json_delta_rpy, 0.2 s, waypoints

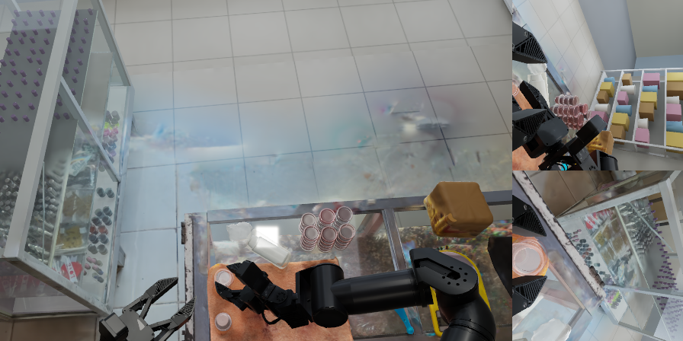R 376 114 100, 43 64 -64, 82 -57 -1, 46. L 298 194 278, 71 -64 -31, -67 -74 0, 55. Camera 75 42 1258, 48 0 -88, 1 -100 1

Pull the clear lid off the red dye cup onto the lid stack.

{"right": {"position": {"x": 2.6, "y": -0.5, "z": -1.1}, "rotation": {"roll": -0.5, "pitch": -0.3, "yaw": 0.0}, "grip": 0.40}, "left": {"position": {"x": 0.1, "y": -0.3, "z": 0.2}}}
